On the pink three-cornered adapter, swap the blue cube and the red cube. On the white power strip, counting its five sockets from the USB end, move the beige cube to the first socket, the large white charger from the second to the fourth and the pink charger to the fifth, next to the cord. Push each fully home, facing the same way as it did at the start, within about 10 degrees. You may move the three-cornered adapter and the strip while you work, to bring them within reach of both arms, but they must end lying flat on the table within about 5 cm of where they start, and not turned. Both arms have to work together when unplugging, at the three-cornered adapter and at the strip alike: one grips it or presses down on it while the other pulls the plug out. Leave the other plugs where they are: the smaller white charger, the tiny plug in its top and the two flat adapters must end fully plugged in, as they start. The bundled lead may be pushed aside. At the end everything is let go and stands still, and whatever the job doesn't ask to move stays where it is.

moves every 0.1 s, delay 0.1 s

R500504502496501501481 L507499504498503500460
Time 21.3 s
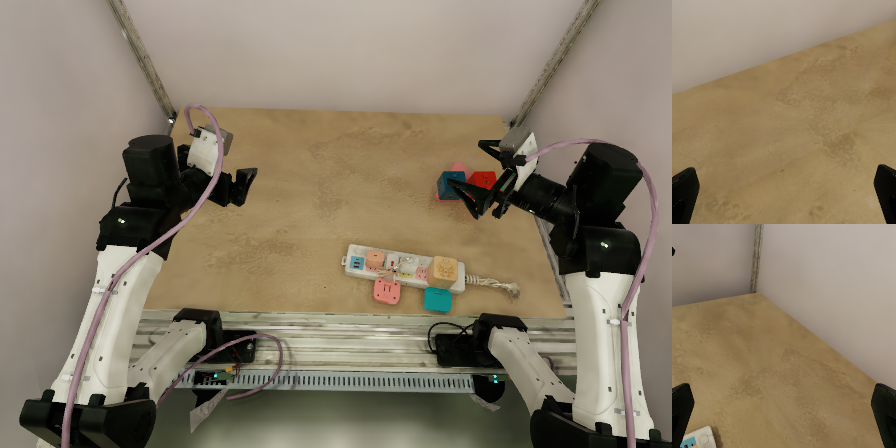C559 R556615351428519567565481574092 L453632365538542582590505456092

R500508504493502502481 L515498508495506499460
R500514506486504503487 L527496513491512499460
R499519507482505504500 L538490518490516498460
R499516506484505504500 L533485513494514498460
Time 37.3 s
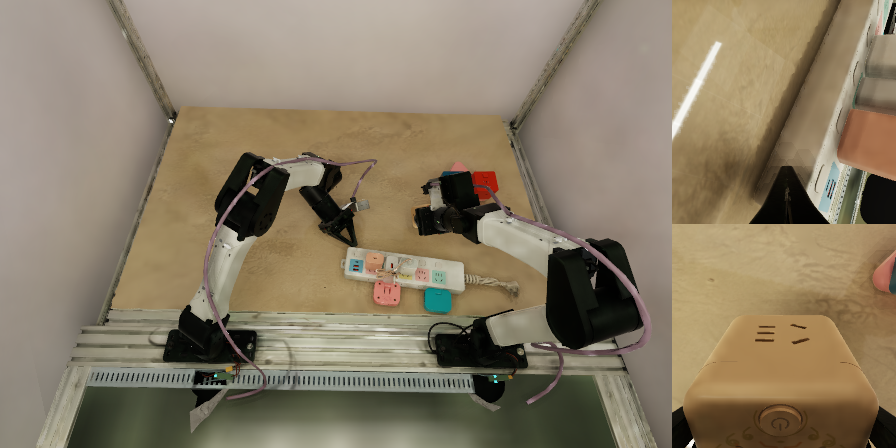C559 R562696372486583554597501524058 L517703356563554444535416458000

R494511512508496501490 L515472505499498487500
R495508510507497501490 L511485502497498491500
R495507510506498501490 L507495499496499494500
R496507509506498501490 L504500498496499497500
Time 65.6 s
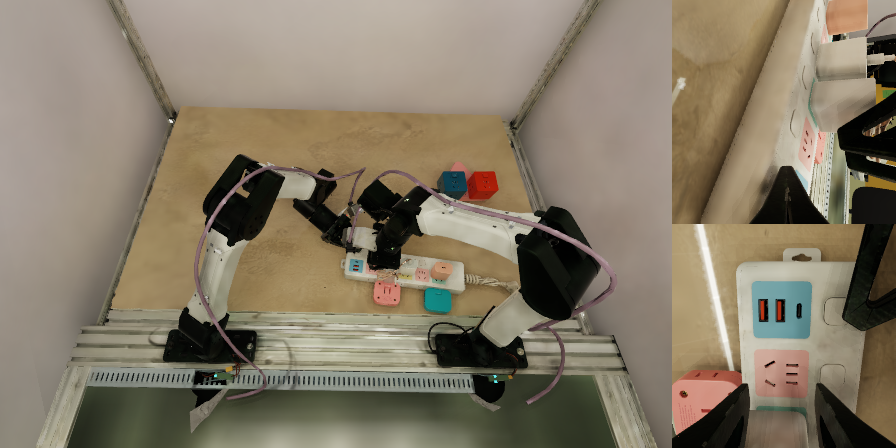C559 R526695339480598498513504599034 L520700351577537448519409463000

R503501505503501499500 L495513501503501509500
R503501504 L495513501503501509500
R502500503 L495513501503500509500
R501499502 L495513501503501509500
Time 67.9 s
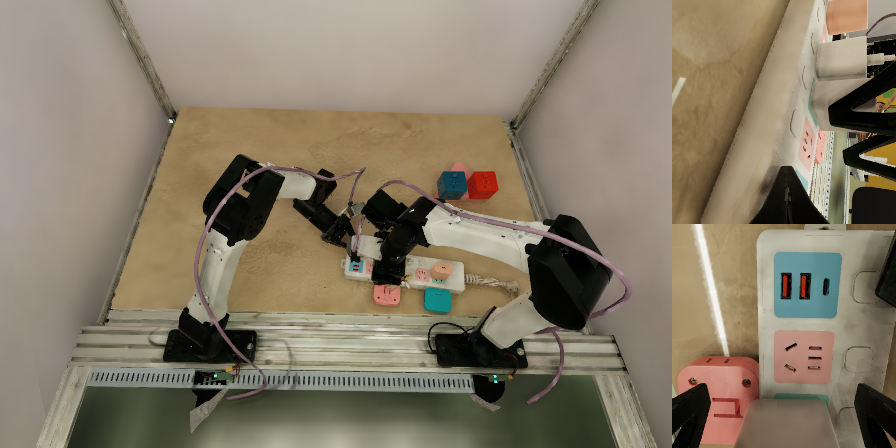C559 R529697335481598500512502599075 L520700351577537448519409463000

R513497499500494500500 L495513501503501509500
R511498498499494500500 L495513502503501509500
R511499497499494500500 L495513501503501509500
R511499495498494500500 L495513501503501509500
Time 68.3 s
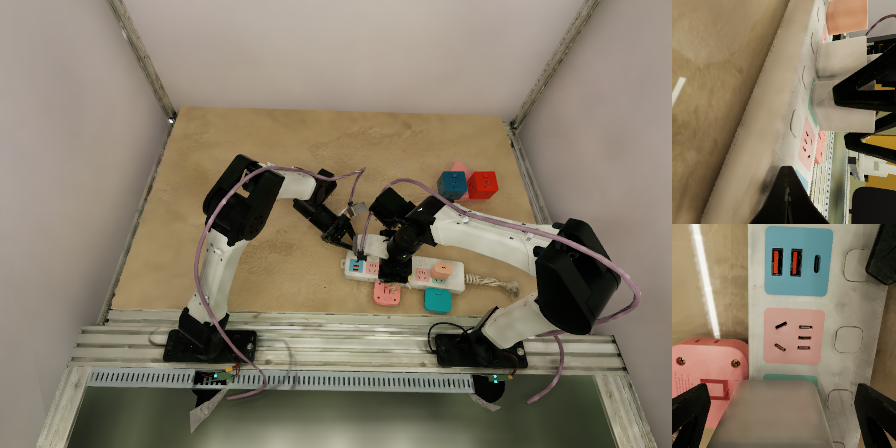C559 R532696336481598501509500600075 L520700351577537448519409463000

R511499494498495500500 L495513501503501509500
R510498494498495501500 L495513501503501509500
R508499493497496500500 L495513501503501509500
R506499492497496500500 L495513501503501509500
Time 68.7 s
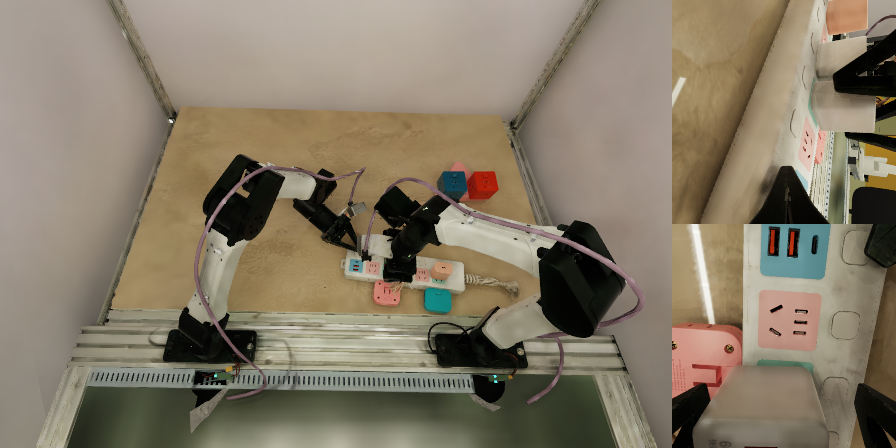C559 R535697337481598502507499600075 L520700351577537448519409463000

R503498493497497500500 L495513501503501509500
R503499493497497501500 L495513502503500509500
R502498493497497501500 L495513501503501509500
R502499493497497501500 L495513501503501509500
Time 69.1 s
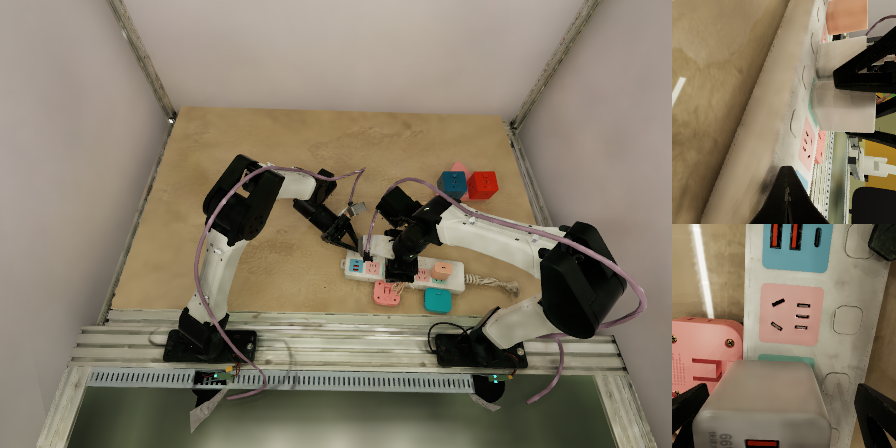C559 R535697337481598501505500600075 L520700351577537448519409463000

R502499494497498500500 L495513501503501509500
R502499495 L495513501503501509500
R502500497 L495513501503501509500
L495513501503501509500
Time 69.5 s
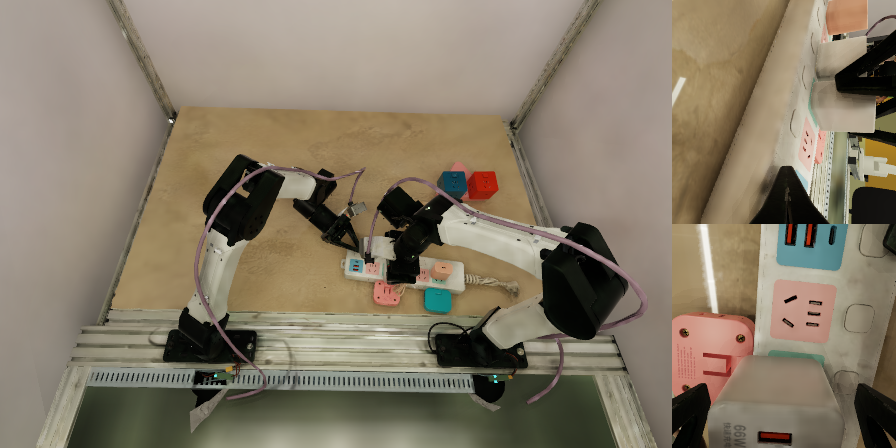C559 R536696335481598499503502600075 L520700351577537448519409463000

L495513502503501509500
L495513501503501509500
L495513501503501509500
R499499501501500500460 L494514501503501509500
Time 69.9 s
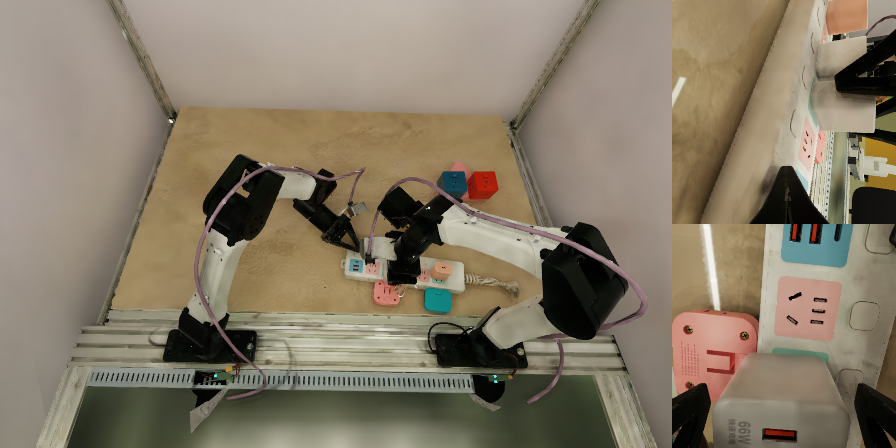C559 R536696335481598498503503600075 L520700351577537448519409463000

R499500501501500500460 L494515502503501509500
R499500501501500500460 L492519502503501509500
R499500501501500500460 L491523502503501509500
R499500501501500500460 L490525501503501509500
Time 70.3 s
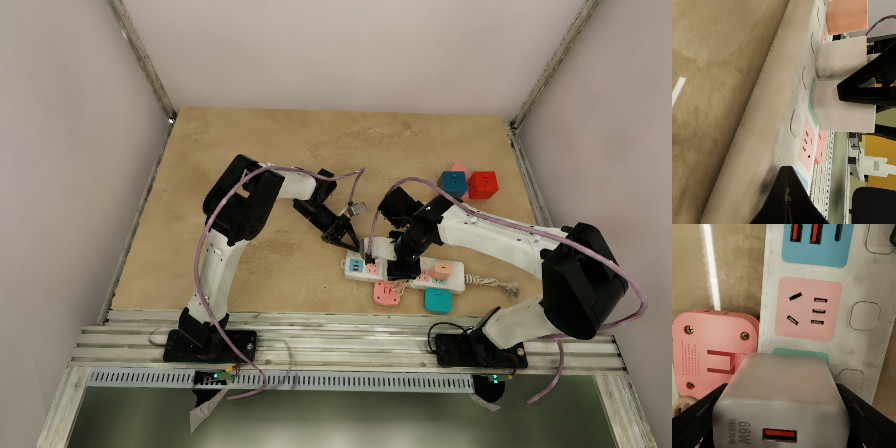C559 R536696335481598498503503600052 L520700351577537448519409463000

R499500501501500500460 L490527500503501509500
R498497502 L490528500503501509500
R497494503 L489530499502501510500
R495490503 L489530499502501510500
R495487504 L489530499502501510500
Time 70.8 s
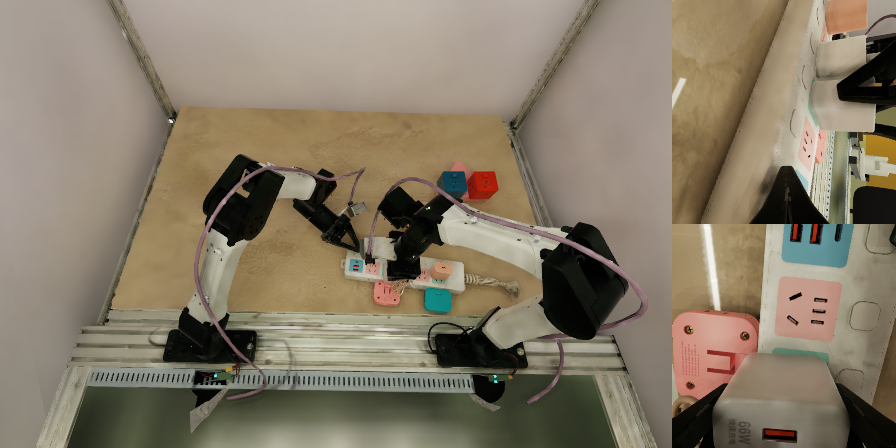C559 R536696335481598498503503600052 L520700351577537448519409463000

R495483505 L489530499502501510500
R494479505 L489529499502501510500
R494475506 L493521499502501510500
R495474504 L496512499502501511500
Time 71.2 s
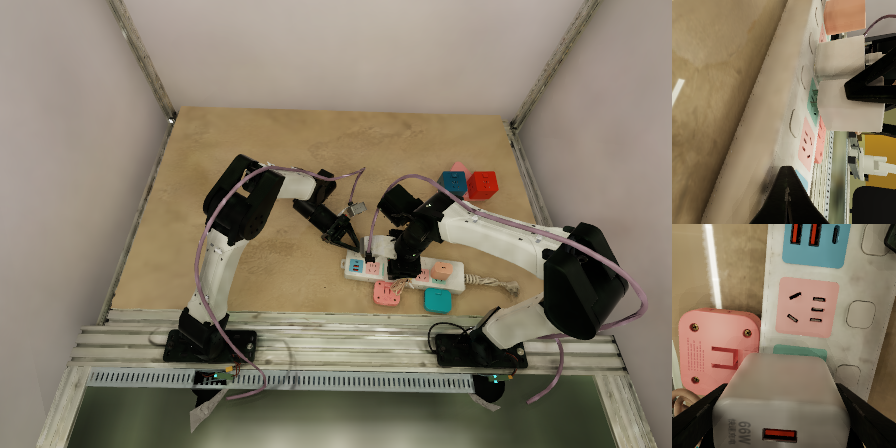C559 R536694335482598497503504600052 L520700351577536447518409463000

R495480504 L496513499502501511500
R496485503 L496513499503501511500
R497491502 L495513502503500510500
R497493502 L495513502503500510500
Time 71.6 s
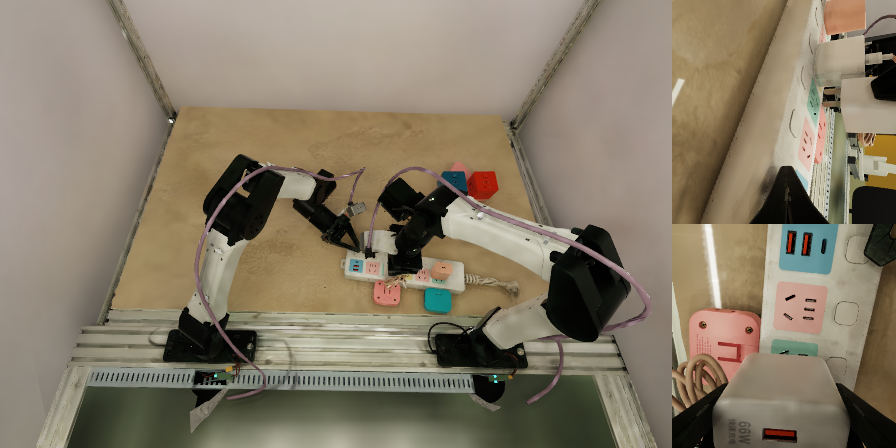C559 R536690335481598498503503600052 L520700351577536447518409463000

R496493503 L495513502503500510500
R495492504 L495513501503500510500
R496493504 L495513501503500510500
R496495503 L495513501503500510500
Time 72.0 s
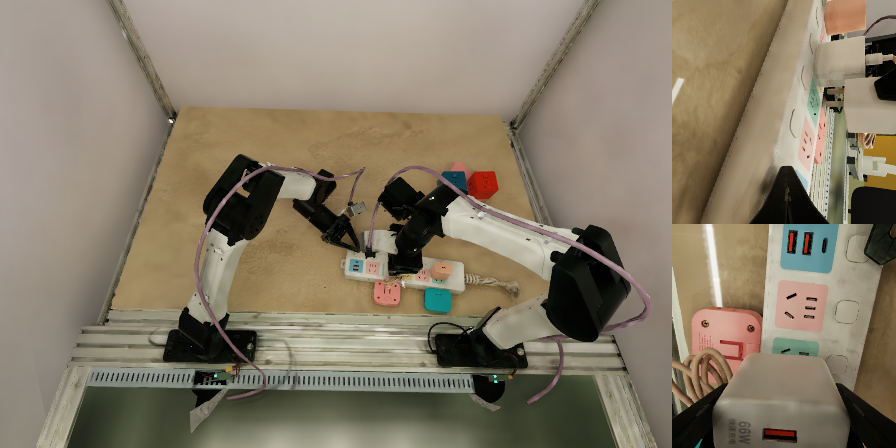C559 R536689336481598498504503600052 L520700351577536447518409464000

R499499501 L494513501503501510500
L494513501503501510500
L494513501504501510500
L495513502504501510500
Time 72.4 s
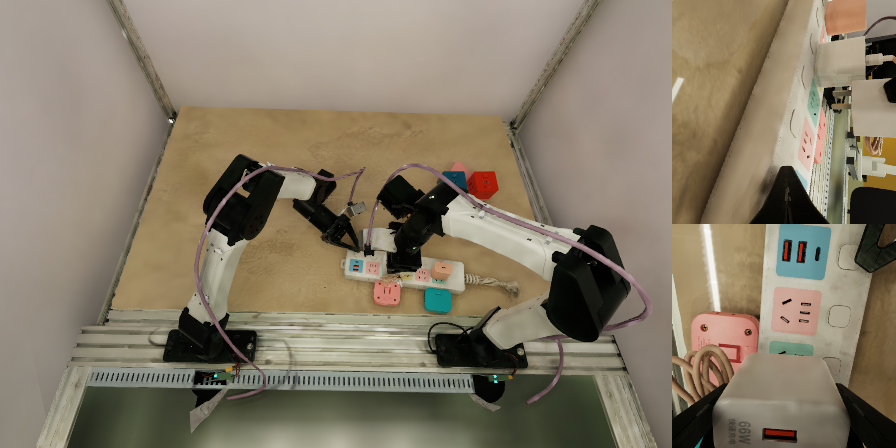C559 R535688336481598499504502600052 L520700351577536447519409464000

L495513502504501510500
R500489500 L495513502504501510500
R500478500 L495513502504501510500
R502458500 L495513502504501510500
R506443498 L495513502504501510500
R523454493498501499490 L495513501504501510500
